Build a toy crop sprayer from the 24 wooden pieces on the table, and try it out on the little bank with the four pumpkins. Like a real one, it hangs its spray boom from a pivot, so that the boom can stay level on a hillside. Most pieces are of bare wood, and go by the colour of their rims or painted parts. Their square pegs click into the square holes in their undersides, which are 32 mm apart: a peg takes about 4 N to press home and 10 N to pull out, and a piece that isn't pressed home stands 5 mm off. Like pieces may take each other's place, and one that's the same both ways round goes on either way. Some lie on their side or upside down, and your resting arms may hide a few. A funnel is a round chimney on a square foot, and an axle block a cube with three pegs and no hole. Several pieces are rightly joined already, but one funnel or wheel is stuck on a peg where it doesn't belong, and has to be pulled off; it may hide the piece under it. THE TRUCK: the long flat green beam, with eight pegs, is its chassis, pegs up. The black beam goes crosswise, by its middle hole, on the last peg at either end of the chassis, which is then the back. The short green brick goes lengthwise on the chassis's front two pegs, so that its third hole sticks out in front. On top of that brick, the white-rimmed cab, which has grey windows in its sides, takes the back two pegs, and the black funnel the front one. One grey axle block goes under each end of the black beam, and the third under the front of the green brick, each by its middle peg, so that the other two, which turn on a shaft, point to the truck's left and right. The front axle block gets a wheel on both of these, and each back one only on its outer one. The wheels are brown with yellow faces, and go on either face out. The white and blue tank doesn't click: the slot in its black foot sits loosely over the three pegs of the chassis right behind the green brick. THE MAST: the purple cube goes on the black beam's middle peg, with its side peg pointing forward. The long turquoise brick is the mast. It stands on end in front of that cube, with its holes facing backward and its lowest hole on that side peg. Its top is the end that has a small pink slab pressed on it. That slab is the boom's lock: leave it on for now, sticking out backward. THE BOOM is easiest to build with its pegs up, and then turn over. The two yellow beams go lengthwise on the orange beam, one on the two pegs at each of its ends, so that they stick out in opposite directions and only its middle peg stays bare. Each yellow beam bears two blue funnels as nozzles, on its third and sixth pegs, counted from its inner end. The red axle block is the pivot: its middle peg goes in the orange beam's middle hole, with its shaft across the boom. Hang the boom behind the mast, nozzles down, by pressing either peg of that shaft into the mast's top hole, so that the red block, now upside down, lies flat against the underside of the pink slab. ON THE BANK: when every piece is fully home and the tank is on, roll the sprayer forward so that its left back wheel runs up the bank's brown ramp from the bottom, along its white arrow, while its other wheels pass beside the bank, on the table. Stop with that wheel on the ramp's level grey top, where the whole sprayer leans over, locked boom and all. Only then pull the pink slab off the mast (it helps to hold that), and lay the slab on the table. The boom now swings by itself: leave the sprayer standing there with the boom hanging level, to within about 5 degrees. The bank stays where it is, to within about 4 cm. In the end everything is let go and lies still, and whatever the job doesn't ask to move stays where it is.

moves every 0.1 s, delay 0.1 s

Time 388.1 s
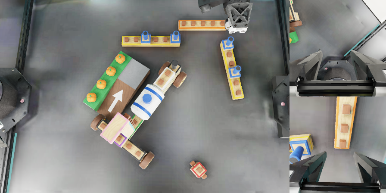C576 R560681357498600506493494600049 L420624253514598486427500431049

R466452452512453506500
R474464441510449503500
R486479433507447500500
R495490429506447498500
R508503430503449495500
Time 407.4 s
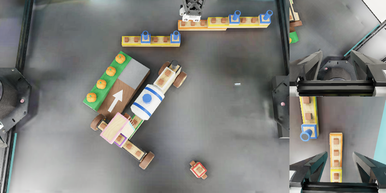C576 R522673361486599505503495600046 L420624253514598486427500431049

R421501475499500510500
R425507468497500509500
R438515469497500506500
R451521474497500504500
R470515487499501503500
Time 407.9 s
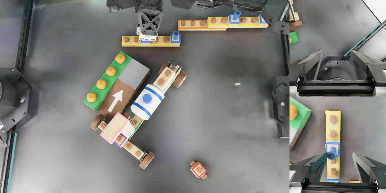C576 R492679348477597501503500600046 L420624253514598486427500431049

R483508494500501503500
R490496502501501504500
R494492505501501503500
R495492505501501503500
R495491504501501503500
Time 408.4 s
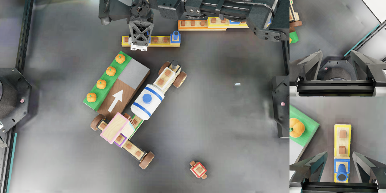C576 R487684345477597500503501600046 L420624253514598486427500431049

R496491505501501503500
R496491505
R496492503
R498493502
R498494502
R498494502
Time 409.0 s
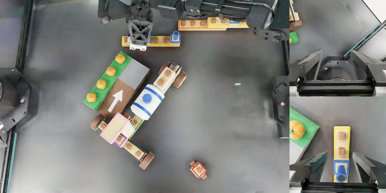C576 R486684345475597500503501600046 L420624253514598486427500431049

R499495502
R500497501
R500496501
R501498501
R501498501
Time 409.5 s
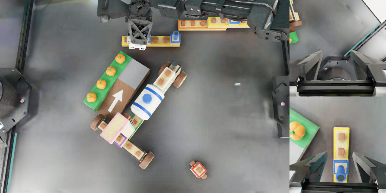C576 R486682345475597501503500600046 L420624253514598486427500431049

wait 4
R501502499
hold
R499503500
R499504500
R496513500499501499500
R494523500
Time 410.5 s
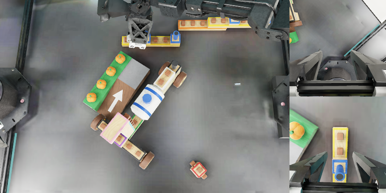C576 R486682346474597501504500600046 L420624253514598486427500431049

R493531499
R493533498
R494525497
R496518497
R497512497
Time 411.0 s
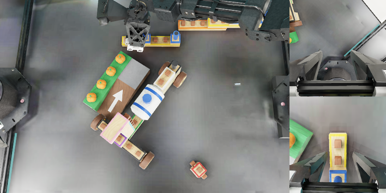C576 R484689347474597501505500600046 L420624253514598486427500431049

R498511496
R498510496
R498510496
R498510497500499499495
R499507496500499499495
R499504497
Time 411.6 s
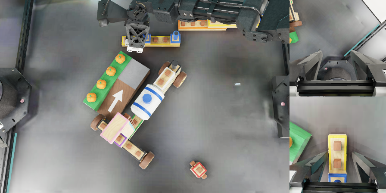C576 R484691347475597501505501600043 L420624253514598486427500431049

R498501497
R500501498
hold
R500501500500500500460
R501501500500500500460
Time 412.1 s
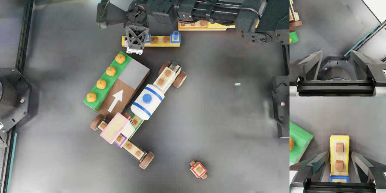C576 R483692346475597501504500600036 L420624253514598486427500431049

R501501500500500500470
R500500500500500500470
R500500500500500500470
hold
R501502500
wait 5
R500498500
R500496500
R500485500
R501475500
R504457500501500502490
R507440502502501505490
